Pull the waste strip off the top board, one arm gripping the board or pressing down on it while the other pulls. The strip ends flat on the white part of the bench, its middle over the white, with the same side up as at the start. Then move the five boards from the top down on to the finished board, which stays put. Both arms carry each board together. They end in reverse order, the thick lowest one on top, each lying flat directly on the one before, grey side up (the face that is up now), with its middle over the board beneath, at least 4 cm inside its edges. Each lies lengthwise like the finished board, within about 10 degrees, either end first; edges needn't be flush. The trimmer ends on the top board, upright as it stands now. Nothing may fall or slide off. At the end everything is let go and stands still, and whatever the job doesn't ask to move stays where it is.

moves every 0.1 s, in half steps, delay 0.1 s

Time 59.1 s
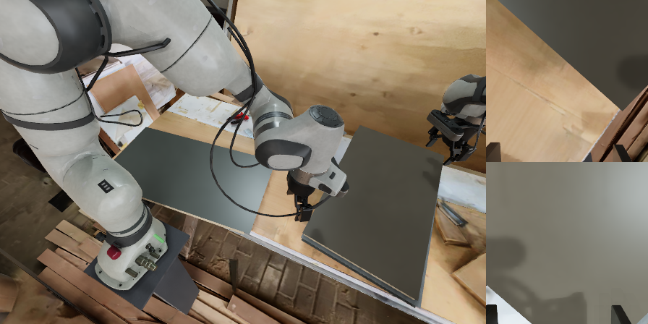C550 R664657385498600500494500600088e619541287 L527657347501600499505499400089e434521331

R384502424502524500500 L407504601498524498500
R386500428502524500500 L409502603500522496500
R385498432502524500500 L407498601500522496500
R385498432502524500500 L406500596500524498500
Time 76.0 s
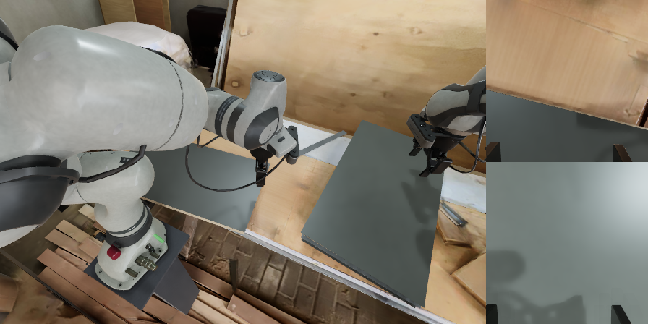C550 R637653372497600501514499599088e610528272 L504652370502600498485499401089e434529291

R379500438502524500500 L408500595498524496500e487472557
R380498444500524500500 L404500592500524498500e485472557
R378500448500524500500 L404500588498524498500
R376500451502524500500 L402500586498524498500
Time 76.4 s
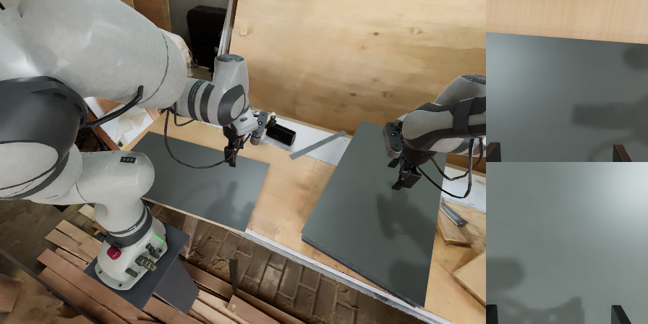C550 R611653360496600502532500595088e603522260 L484652390504600497467498405089e432524301

R375500453502524500500 L398500586498524498500
R373500455502524500500 L397502584500524498500
R373498459502524500500 L397502584500524498500
R373498463502522500500 L393502579498524498500
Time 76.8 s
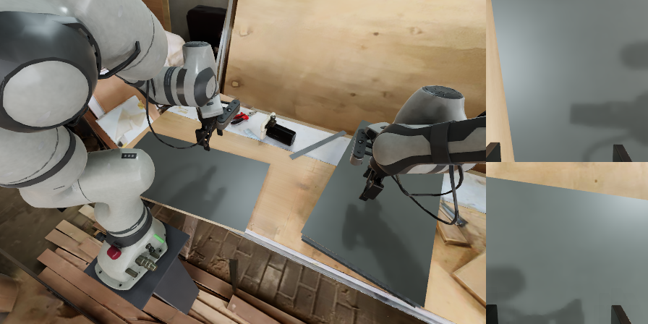C550 R580653349496600504550499586088e598520252 L459652409504600496449499414089e430521315

R370500465500522502500 L393500577498524498500
R370504471500524502500 L389504575498524498500
R370508473500524502500 L390508573500524500500e453492580
R367518477502524500500 L388518573498524498500e444496588
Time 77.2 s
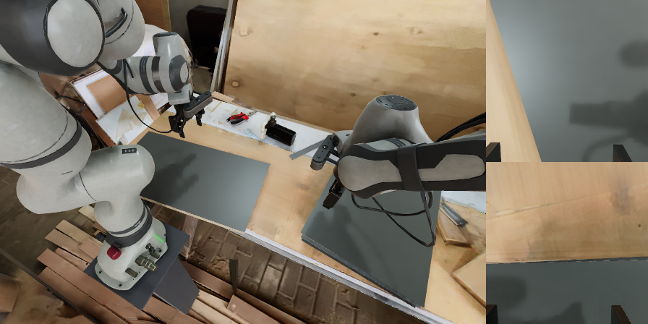C550 R552654343495600505565500576088e593521252 L435653425504600494434498424089e423519330

R367524481502524500500 L386524571498524498500
R367536483502524500500 L384534571498524498500
R367540485500524500500 L382538568500524498500
R367550487500524500500 L382552566500524498500
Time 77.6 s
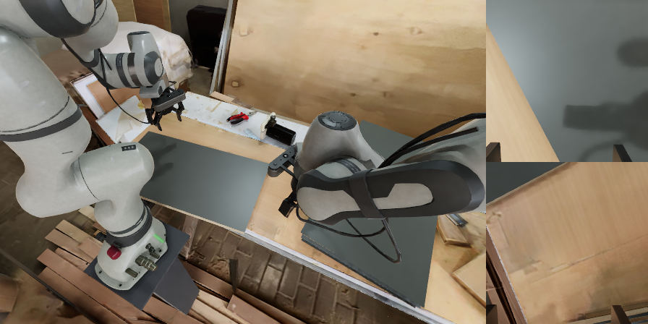C550 R527660339495600506576500565088e586524260 L413659437505600493423499436089e411521346

R362556488502524500500 L378556566500524498500
R378558492502520500500 L393558559498522498500
R392556495502518500500 L405554554498520498500
R428538500502514500500 L437540537500514500500
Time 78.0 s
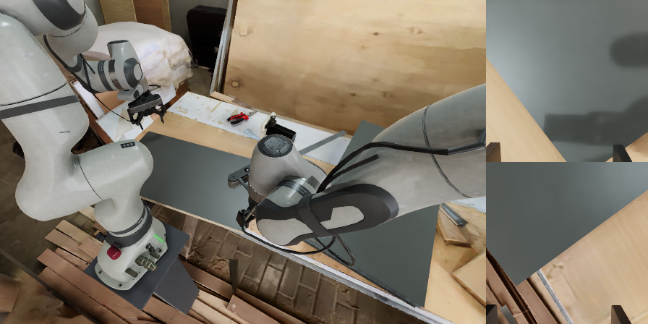C550 R499673335495600507586501551088e574533272 L387672450505600491413500450089e397528362

R450528500502508498500 L458528525500508500500
R482510502 L485510511
R496502504 L494502505
R504498502
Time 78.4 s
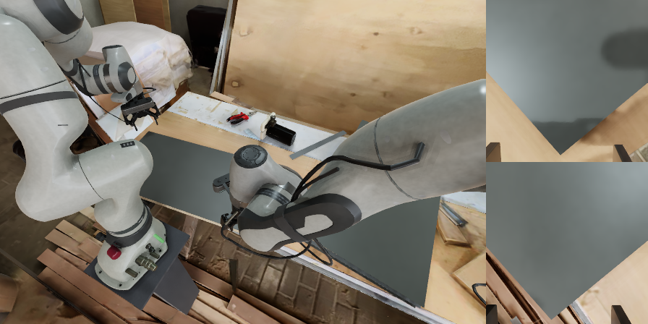C550 R495676336496600508588500548088e570537275 L383675452504600491412500452089e393532367

hold
hold
hold
hold
hold
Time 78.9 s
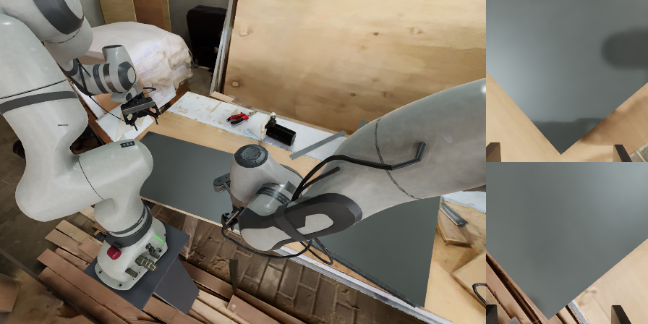C550 R495676335496600508587499548088e569538276 L383675452504600491412500452089e391533368

hold
R498522496 L494524498
R497542492 L489550493502498500500
R494562496 L490570497
R498562504 L496568500
R495540510500500502488 L504538502500500502488e469524515
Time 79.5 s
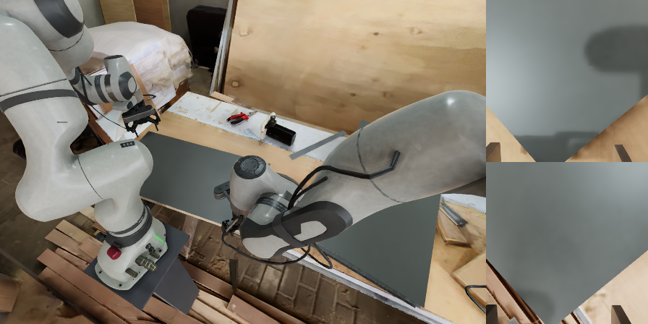C550 R495686334496600507587500548088e567541279 L382686450505600492412500452088e388536371

R493518509500500502488 L504518500500500502488e472514502
R493502513500498500490 L499504492502498500491
R497502516 L501504484
R495502516 L511502487
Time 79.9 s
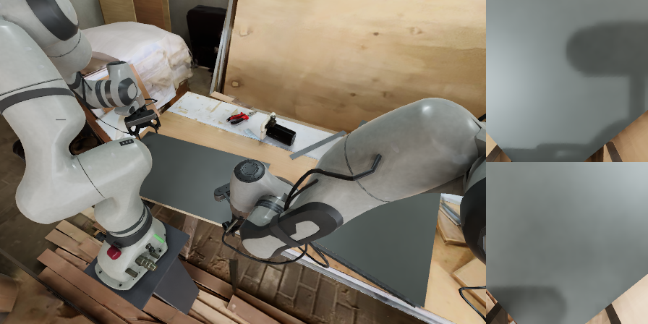C550 R494688337496600507587500549076e565543281 L383688449504600492413500451076e385538372

R493502511 L509500493
R491500509 L509502491498498500500
R489498513502500502500 L511504487e484502495
R489496515504500504500 L513506483496500498500e483502493
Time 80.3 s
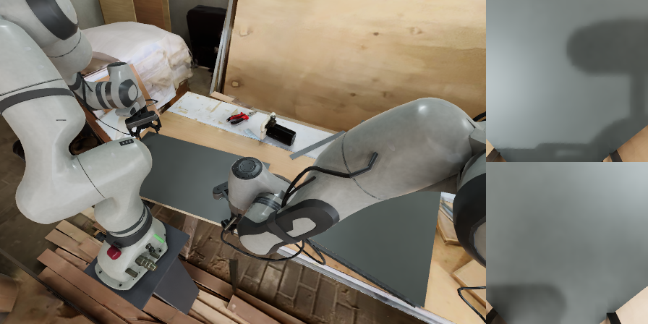C550 R493688337496600507587500549076e565544282 L384688448504600493413500451076e385538371

R486496519504500504500 L512506481
R482494525505500506500 L518508475494500498500
R478490528505500506500 L522510472492500497500
R475490532507500507460 L525510470492500497460
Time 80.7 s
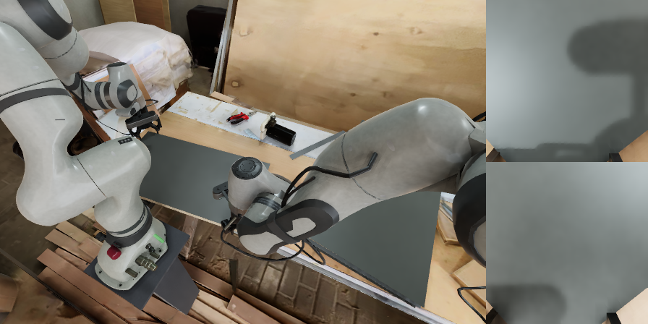C550 R493688337496600507587500549076e565544282 L384688448505600493413501451076e383538370

R471488534507498509460 L527512466490500497460
R469484538507498509460 L527510466490500497460e492500495
R466480541509498509490 L529508466490500497490e491500493
R464474541509498511490 L529502466490500497490
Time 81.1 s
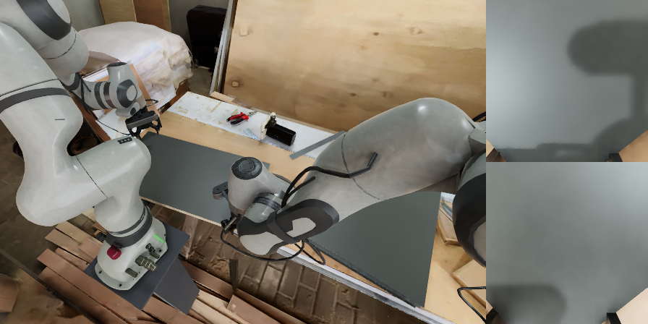C550 R493688337496600507587500549076e565544282 L384688448505600493413501451076e382538370

R462468543509500511490 L531498468492500497490
R462460541509500511490 L533490469492502497490
R462452541509500511490 L531484468492502497490
R463444537509500511490 L531478466490500497490
